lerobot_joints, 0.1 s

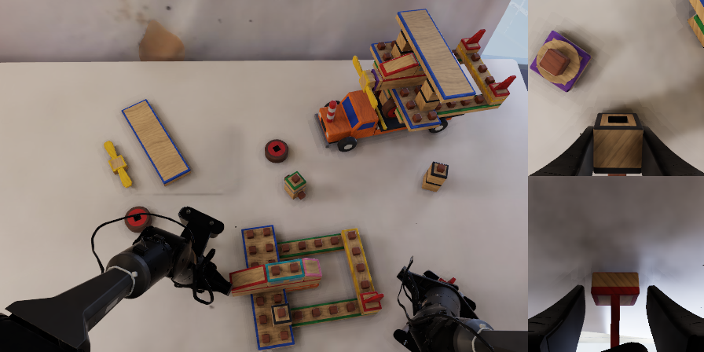R joints 47 93 -17 -74 41 -29, 220 -283 20, 50 -42 -76, 64 76 0, 45. L joints -26 93 -41 -4 31 5, 252 171 28, 15 -8 -99, -47 -88 0, 31. Camera 10 47 845, 48 0 -88, -1 -100 0
{"right_j1.pos": 46.6, "right_j2.pos": 92.7, "right_j3.pos": -16.7, "right_j4.pos": -74.4, "right_j5.pos": 40.7, "right_j6.pos": -28.5, "right_grip.pos": 45, "left_j1.pos": -25.8, "left_j2.pos": 93.3, "left_j3.pos": -41.0, "left_j4.pos": -3.6, "left_j5.pos": 31.5, "left_j6.pos": 5.2, "left_grip.pos": 31}

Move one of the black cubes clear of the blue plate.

{"right_j1.pos": 51.0, "right_j2.pos": 81.1, "right_j3.pos": -21.3, "right_j4.pos": -53.7, "right_j5.pos": 50.0, "right_j6.pos": -46.7, "right_grip.pos": 46, "left_j1.pos": -25.3, "left_j2.pos": 94.5, "left_j3.pos": -51.9, "left_j4.pos": -2.5, "left_j5.pos": 41.4, "left_j6.pos": 2.2, "left_grip.pos": 1}
